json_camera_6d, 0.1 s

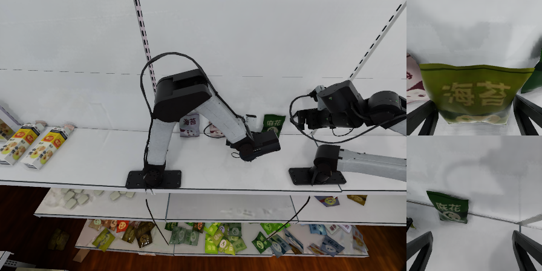R 377 -66 667, -17 -9 98, 98 -15 15, 97. L 164 -6 753, 11 -33 94, 99 10 -8, 86. Camera 617, 2 -67 -74
{"right": {"position": [0.377, -0.066, 0.667], "rotation": [-0.131, -0.985, -0.117, 0.977, -0.148, 0.152], "gripper": 0.097}, "left": {"position": [0.164, -0.006, 0.753], "rotation": [0.069, -0.939, -0.338, 0.992, 0.101, -0.078], "gripper": 0.086}}

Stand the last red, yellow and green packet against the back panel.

{"right": {"position": [0.377, -0.063, 0.668], "rotation": [-0.136, -0.984, -0.115, 0.976, -0.153, 0.154], "gripper": 0.098}, "left": {"position": [0.177, -0.021, 0.763], "rotation": [-0.015, -0.918, -0.397, 0.997, 0.015, -0.074], "gripper": 0.082}}
